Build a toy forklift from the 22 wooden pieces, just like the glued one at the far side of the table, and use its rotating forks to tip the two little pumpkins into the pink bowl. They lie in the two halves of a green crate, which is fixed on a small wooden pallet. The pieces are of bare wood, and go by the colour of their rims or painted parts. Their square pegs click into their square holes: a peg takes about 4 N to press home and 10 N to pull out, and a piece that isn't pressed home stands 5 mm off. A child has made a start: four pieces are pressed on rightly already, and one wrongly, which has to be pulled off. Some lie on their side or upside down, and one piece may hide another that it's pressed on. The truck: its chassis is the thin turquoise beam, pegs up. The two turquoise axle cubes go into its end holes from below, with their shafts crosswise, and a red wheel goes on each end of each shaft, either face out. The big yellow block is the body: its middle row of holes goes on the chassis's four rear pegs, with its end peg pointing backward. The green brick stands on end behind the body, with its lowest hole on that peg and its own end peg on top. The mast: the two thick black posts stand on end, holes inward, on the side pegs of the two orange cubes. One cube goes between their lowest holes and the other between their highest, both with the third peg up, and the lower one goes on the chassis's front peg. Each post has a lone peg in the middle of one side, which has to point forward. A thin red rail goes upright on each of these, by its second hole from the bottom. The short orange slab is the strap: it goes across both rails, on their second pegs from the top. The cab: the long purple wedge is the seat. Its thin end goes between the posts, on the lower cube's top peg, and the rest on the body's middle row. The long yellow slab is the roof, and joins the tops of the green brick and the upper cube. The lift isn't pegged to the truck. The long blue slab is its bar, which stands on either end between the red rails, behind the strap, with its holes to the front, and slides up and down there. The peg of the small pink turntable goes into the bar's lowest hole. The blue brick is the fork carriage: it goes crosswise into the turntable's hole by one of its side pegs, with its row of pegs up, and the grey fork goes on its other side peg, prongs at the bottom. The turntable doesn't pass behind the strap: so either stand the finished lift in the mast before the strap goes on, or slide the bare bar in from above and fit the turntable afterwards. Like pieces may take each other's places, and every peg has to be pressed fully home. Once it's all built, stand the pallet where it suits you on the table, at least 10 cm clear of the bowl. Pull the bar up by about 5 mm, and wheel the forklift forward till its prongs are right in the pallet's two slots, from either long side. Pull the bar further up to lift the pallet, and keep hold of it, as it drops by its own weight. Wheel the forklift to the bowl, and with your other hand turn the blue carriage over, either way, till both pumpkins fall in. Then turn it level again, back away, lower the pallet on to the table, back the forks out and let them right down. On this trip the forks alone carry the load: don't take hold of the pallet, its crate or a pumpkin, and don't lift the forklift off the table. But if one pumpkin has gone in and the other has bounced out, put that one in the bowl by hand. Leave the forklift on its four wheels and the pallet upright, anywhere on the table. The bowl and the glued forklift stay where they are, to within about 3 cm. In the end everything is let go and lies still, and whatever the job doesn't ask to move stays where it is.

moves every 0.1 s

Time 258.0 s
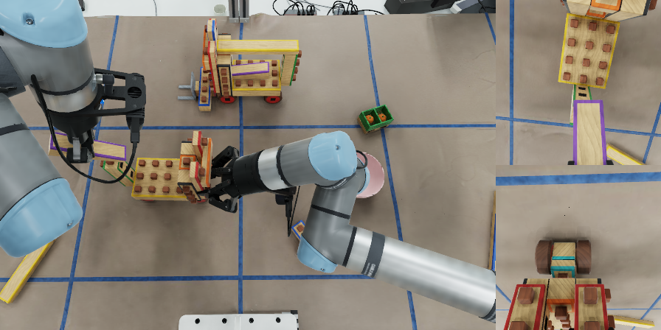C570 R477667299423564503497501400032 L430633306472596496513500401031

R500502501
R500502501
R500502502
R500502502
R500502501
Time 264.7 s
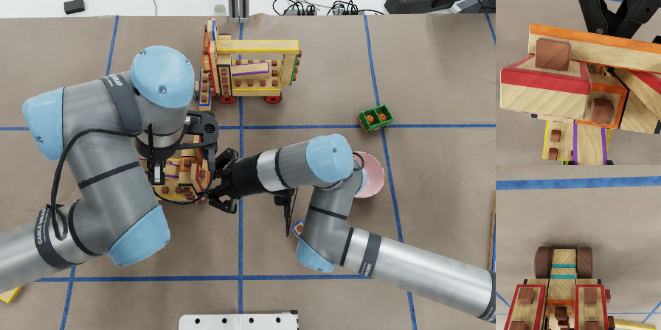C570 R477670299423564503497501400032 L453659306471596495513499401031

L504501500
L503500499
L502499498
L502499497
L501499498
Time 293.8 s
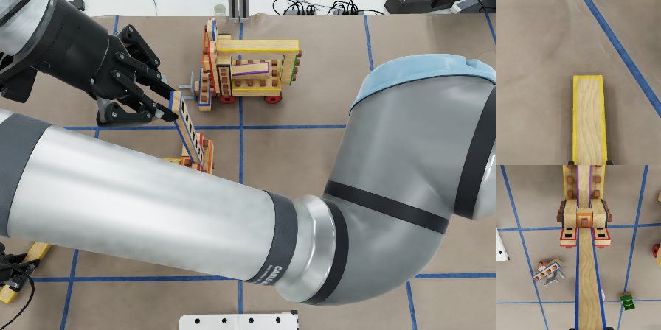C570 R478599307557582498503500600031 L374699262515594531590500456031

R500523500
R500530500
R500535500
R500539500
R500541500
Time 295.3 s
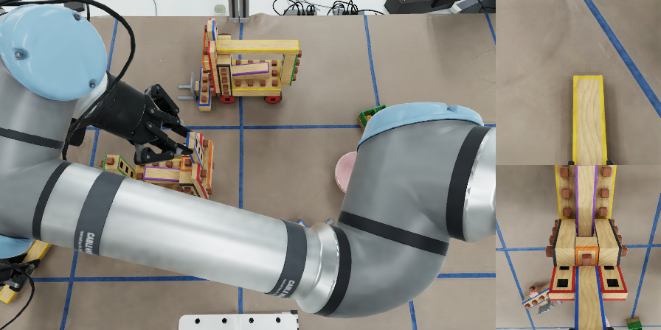C570 R478630307557582499503500600031 L374699262515594531590500456031

R501527499
R501529500
R501527500
R501524500
R501518500
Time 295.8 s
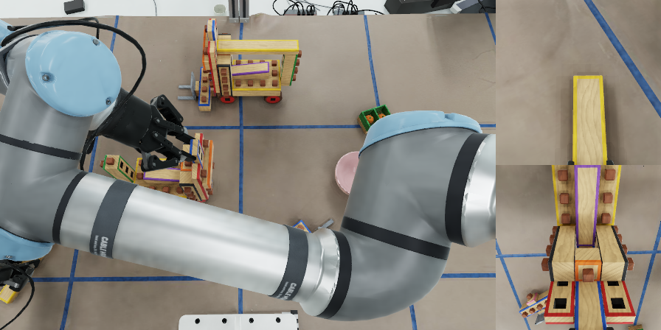C570 R478638307557582499503500600031 L374699262515594531590500456031

R500512500
R500508500
R500507500
R500506499
R500506499
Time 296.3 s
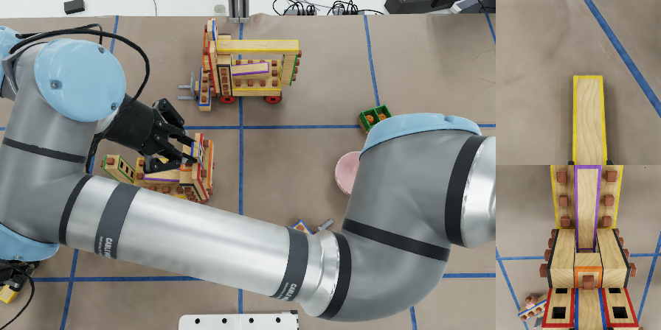C570 R478640307557582499503500600031 L374699262515594531590500456031

R500505499
R500504500
R500503500
hold
hold
hold
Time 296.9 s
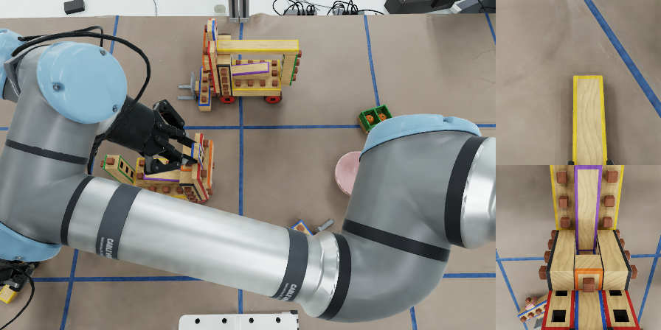C570 R478641307557582499503500600031 L374699262515594531590500456031

R500500500500500500514 L500497500
R500499500500500500510 L500494500
R500499500500500500510 L500481500
R500499500500500500510 L500468501
R500496500500500500509 L507451505500504500490
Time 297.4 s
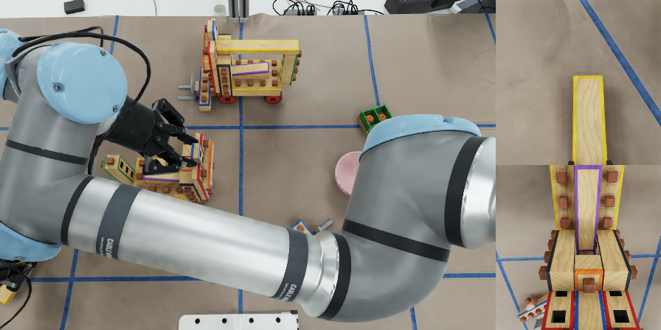C570 R478641307557582499503500600043 L374696262515594531590500456031

R500493500 L513437509500507500490
R500480500 L530424520500515500490
R499467500 L544414529500521500490
R505461499499499504500 L558413538500528500490
R511458498498498506500 L568413545500532500490
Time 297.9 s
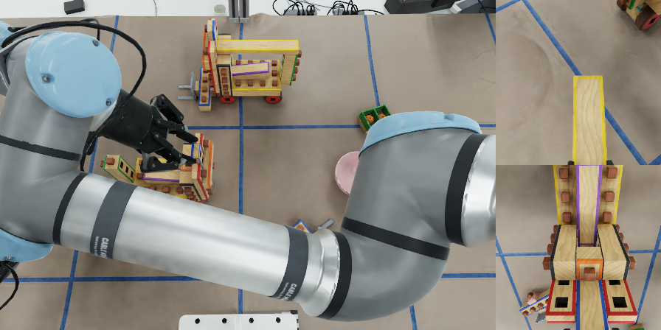C570 R478636307557582498503500600041 L383674269519594528582500442031

R528478492496494514500 L577421549500536500490
R545500488495491519500 L580428551500538500490
R563524482493488526500 L582434553500539500490
R575540478491485531500 L582439553500539500490
R584549474490484535527 L582443554500539499490
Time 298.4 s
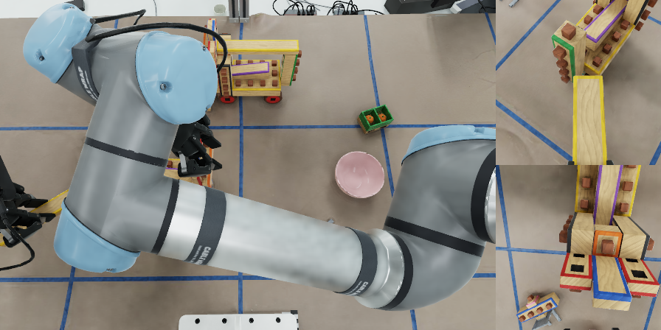C570 R492638303538592497493506600041 L407653284528594518554500416031

R589554472490482537527 L583446554500539499490
R591555471490482538527 L582457554500539499490
R592555470490481539527 L581468553500538500490
R592554469489481539516 L575482549500535500490
R592554469489481539500 L569493544500532500490
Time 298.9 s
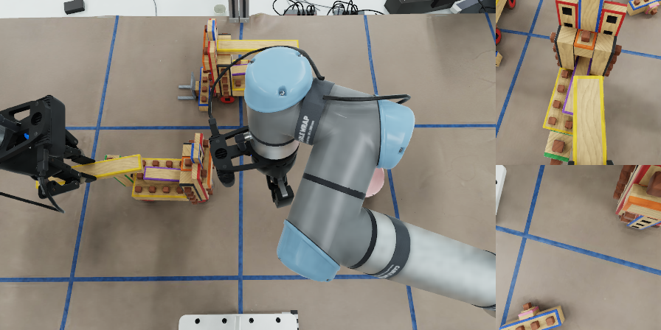C570 R518657295501599490472510595068 L431642300533594506517500401031

R592553468489481539500 L553499534500525500490
R593553468489481539500 L539503525500518499490
R590551469490482537500 L524503516500511499490
R589550470490483536500 L514502509500506499490
R577543474492485530500 L507501505500503500490
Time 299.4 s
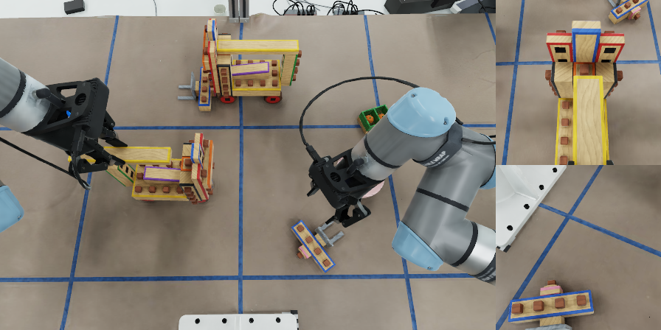C570 R542673287469592477453506588068 L442643307534594500499500400031

R565535478493488525500 L503500503
R546523485496491517500 L502500502
R530514490497495511500
R517507495499497506500
R509503498499499503500
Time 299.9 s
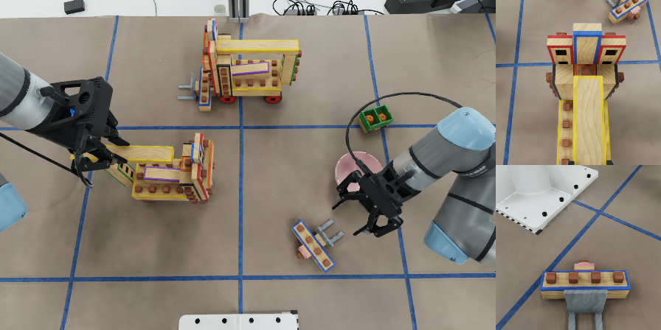C570 R557681282454583468443501582068 L443643307534594499498500400031

R504501500
R502500501
hold
hold
hold
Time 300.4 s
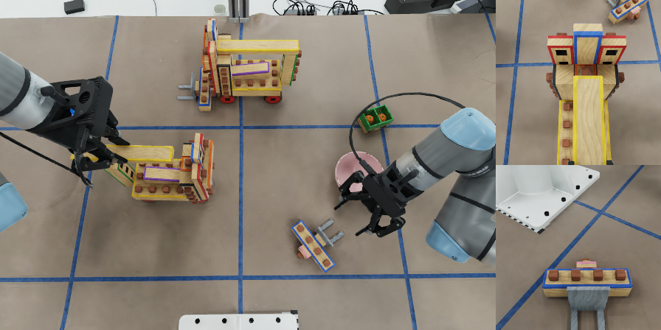C570 R558682282453582467443500582068 L443643307533594499498500400031

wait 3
R494502497
R490505493 L501501499
R477513484 L505503499
R465521475501499501500 L509505499
R465529475 L515509499
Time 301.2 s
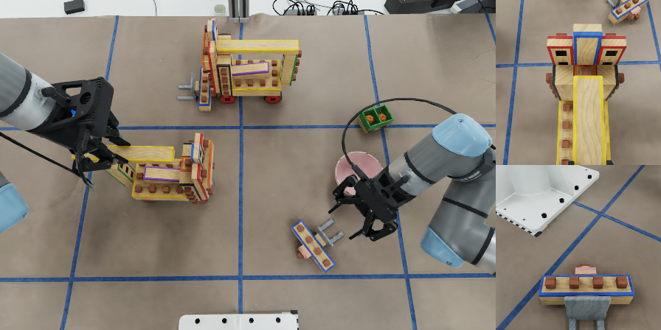C570 R554684279453582467443500582068 L444643307534594499498500400031

R469535477 L521512499501500500490
R478532484 L523514499
R486528489 L524514499
R492520494 L521512499
R496513496 L517510499
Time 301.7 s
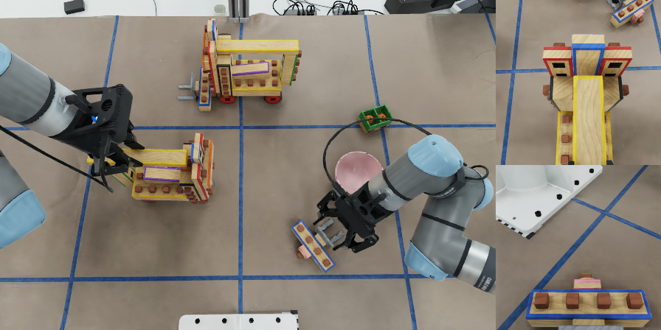C570 R548693275453582468443499582068 L450647307534594500498501400031

R498507497 L512507499
R499504498 L508505499
R500502498 L505503499
L503502500
L502501500
